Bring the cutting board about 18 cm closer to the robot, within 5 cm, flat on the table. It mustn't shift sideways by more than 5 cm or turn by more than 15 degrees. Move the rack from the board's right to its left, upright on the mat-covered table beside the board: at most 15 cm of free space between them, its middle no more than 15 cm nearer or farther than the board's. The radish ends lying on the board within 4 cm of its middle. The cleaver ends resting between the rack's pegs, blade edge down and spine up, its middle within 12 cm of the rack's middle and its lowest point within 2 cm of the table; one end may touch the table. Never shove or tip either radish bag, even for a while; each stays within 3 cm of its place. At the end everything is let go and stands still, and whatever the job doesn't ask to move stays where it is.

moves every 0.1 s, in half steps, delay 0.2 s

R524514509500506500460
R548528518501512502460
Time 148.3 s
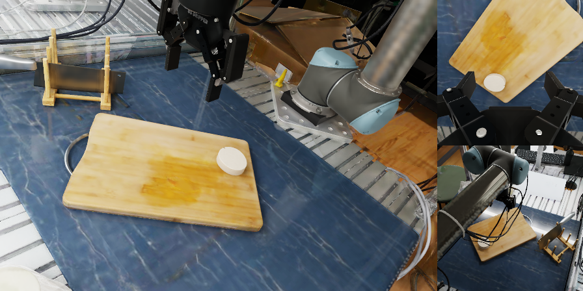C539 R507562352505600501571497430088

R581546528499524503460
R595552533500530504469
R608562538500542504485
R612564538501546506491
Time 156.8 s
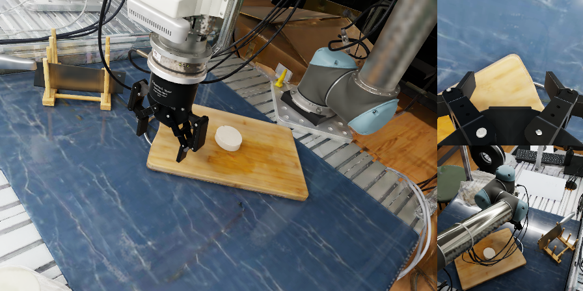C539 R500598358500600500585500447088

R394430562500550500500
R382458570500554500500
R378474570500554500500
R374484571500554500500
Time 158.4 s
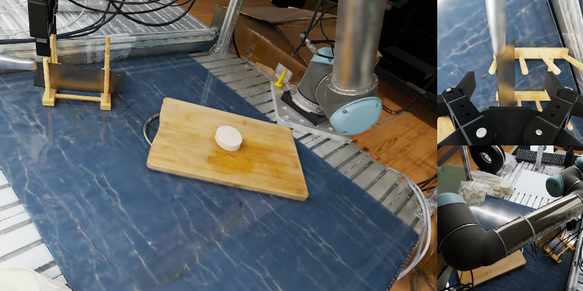C539 R439583393500600500525500403088

R500528500501500497487
R500542500499500498487
R500546500
R500544500
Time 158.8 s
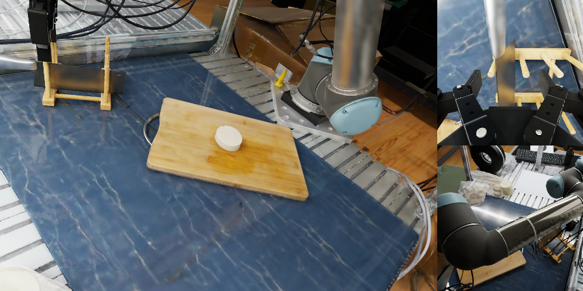C539 R439586393501600500525500403075

R500536500
R500522500
R500510500
hold
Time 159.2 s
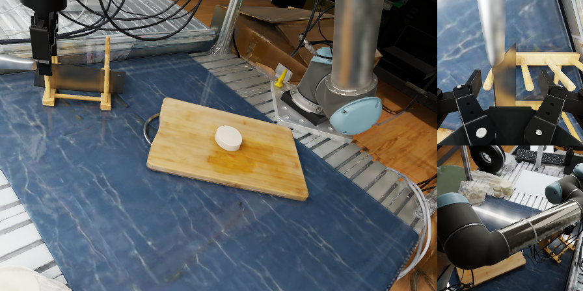C539 R440593393501600500525500403075

hold
R500500500500500500460
R500500500500500500460
R500500500500500500460
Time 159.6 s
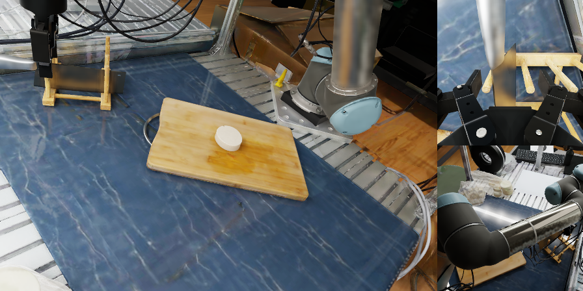C539 R440594393501600500525500403074

R500500500500500500460
R500500500500500500460
R500500500500500500460
R500490500
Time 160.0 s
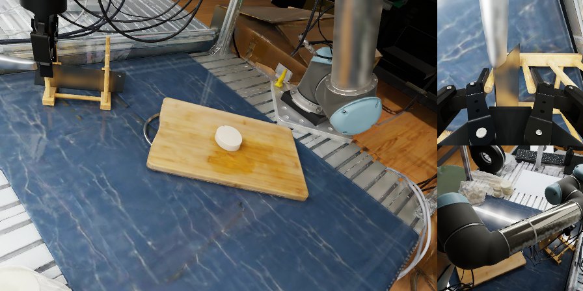C539 R439594393501600500525500403055

R500478500
R500466500
R498458501
R498468501
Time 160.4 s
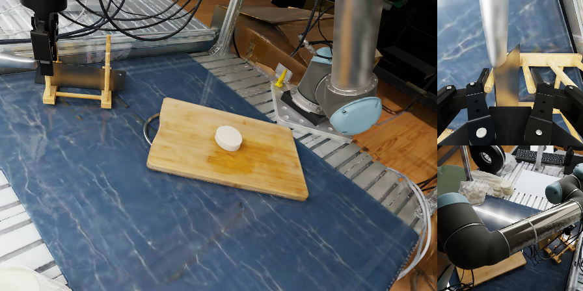C539 R440593393501600500525500403055

R498482501
R500494500
R500494500
R500496500
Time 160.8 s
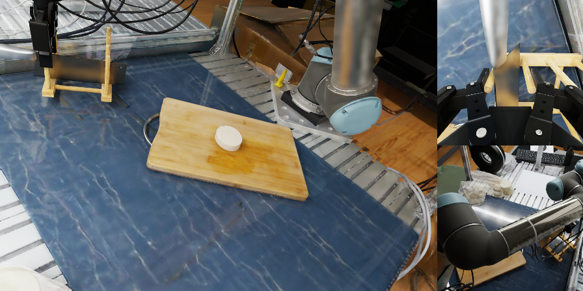C539 R440589393501600500525500403055

hold
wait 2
R505480496
R512460492
R536450477
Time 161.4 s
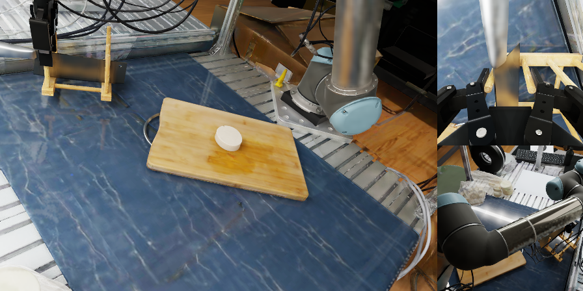C539 R440588393501600500525500403055

R555456466
R585472450500498500490
R597486444
R616496431500494500490
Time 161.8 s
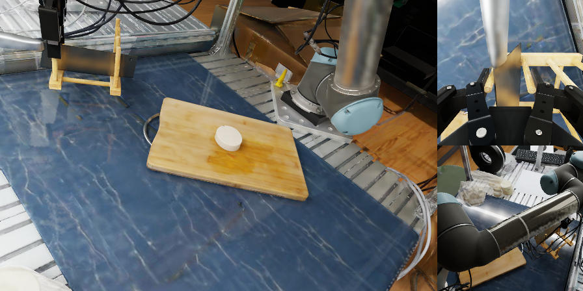C539 R447580388501600500525500403055

R620498427500490500490
R629500423500486500490
R629500425500486500490
R630500424501486502490
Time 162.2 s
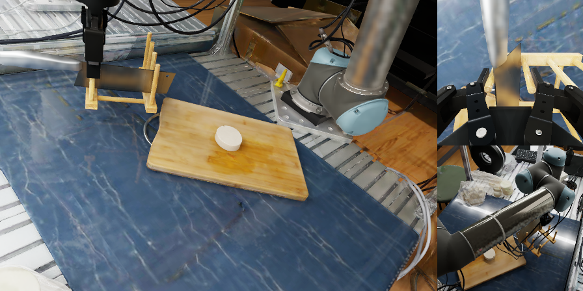C539 R468579376501600500529500404055

R630498424501484502490
R629500423500482500490
R628500423500482500490
R629500423500482500490
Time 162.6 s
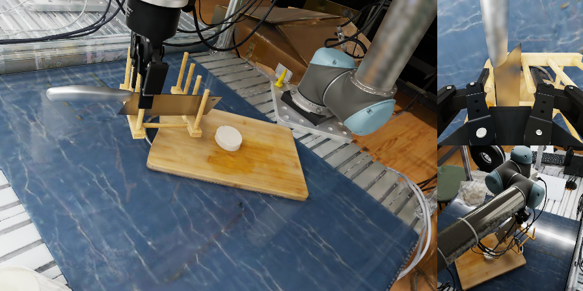C539 R492579362500600500538500408055

R630500424500482500490
R630500424500482500490
R630502424500482500490
R631500422500482500490
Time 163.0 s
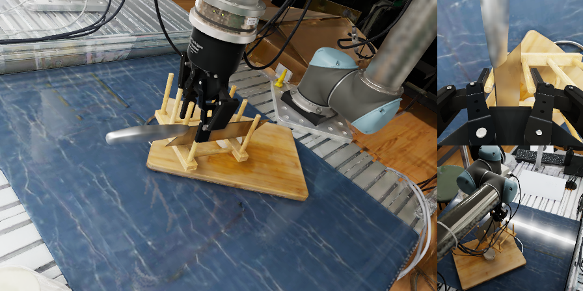C539 R515579348500600500549500413055

R630500424502482499490
R630500424502484499490
R631500426500484500490
R628502423500486500490
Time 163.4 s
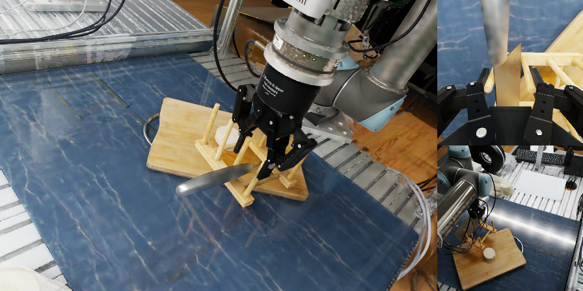C539 R540579334500600500559500419055

R629502423500488500490
R628502423502492499490
R624502430500494500490
R608514437
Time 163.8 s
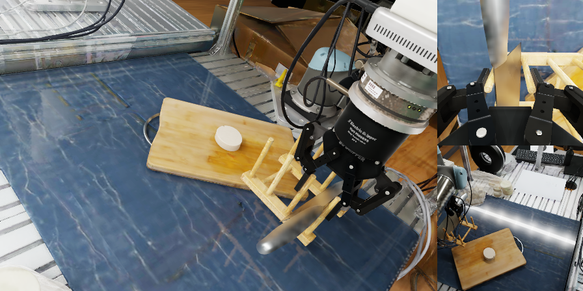C539 R563579320500600500565500424055

R593526444
R563548460
R543560474
R519562489
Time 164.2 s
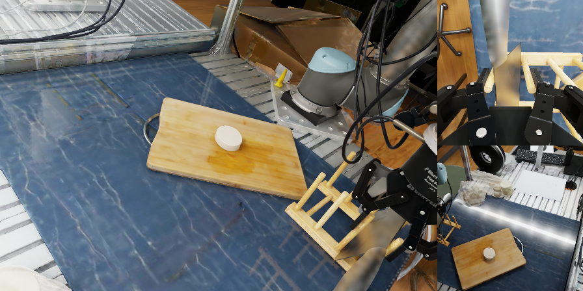C539 R583581309500600500567500426055

R509552496
R500538500
R501530502
R500516500
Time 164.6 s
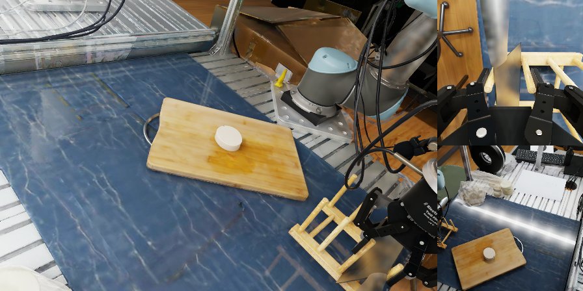C539 R586591307500600500567500426055

R500510500
R500504500
hold
hold
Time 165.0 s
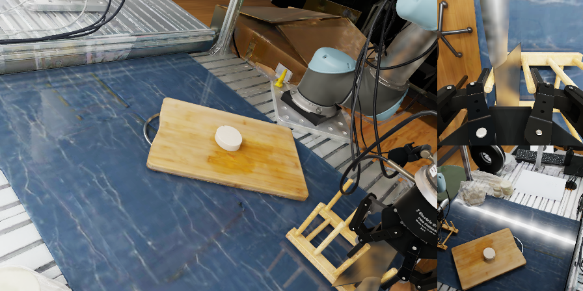C539 R586594307500600500567500426055

hold
R500502500502500499519
R502500499502500499519
R502500499500500500519
R500500500500500500513
R500476500
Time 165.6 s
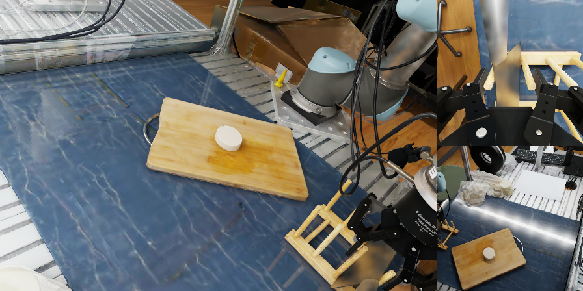C539 R586594307500600501567500426067

R500448500
R500416500
R500402500
R500404500
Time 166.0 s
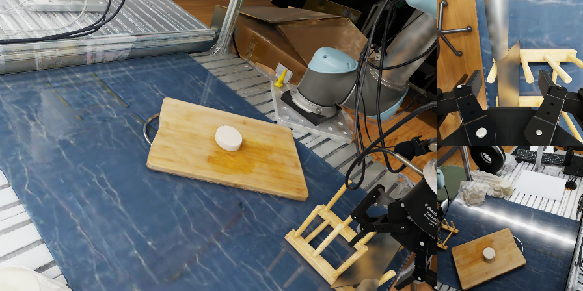C539 R586587307500600501567501426074

R499418498
R500454500
R500480500
hold
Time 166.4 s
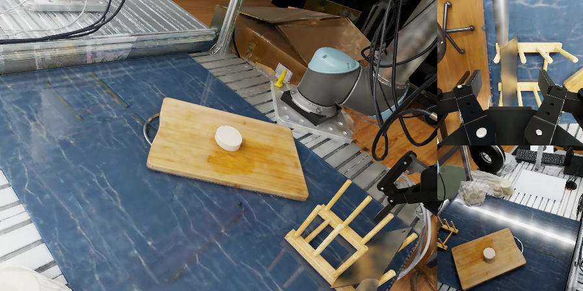C539 R586573307500600501567501426074

hold
hold
hold
hold
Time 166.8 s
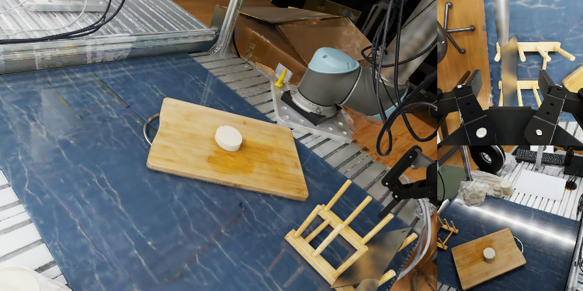C539 R586571307500600501567500426074

hold
hold
hold
hold
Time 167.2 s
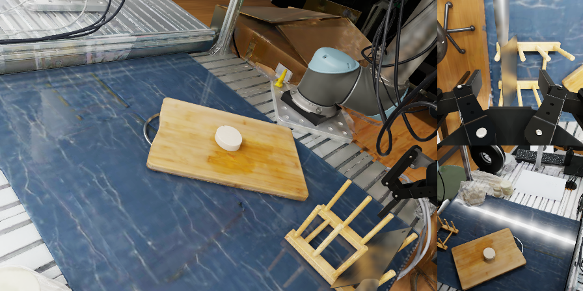C539 R586571307500600501567500426074

hold
hold
hold
hold
